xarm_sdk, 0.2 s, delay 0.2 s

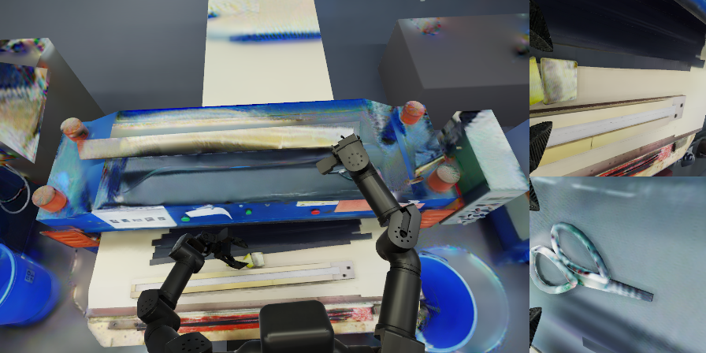R 657 -345 361, 12 -41 -91, 96 28 0, 95. L 400 125 67, -13 -76 -64, -98 -1 21, 75. Camera 78 48 1450, 46 -1 -89, -5 -100 -1
right.set_servo_cartesian([657.5, -344.8, 361.4, -180.0, 25.1, 106.4])
right.set_gripper_position(850)
left.set_servo_cartesian([400.3, 124.6, 67.0, 161.5, -47.7, -75.8])
left.set_gripper_position(674)

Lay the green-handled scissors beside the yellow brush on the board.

right.set_servo_cartesian([656.2, -344.5, 358.9, -179.9, 24.9, 106.3])
right.set_gripper_position(848)
left.set_servo_cartesian([400.6, 130.9, 76.1, 161.3, -47.8, -75.4])
left.set_gripper_position(675)
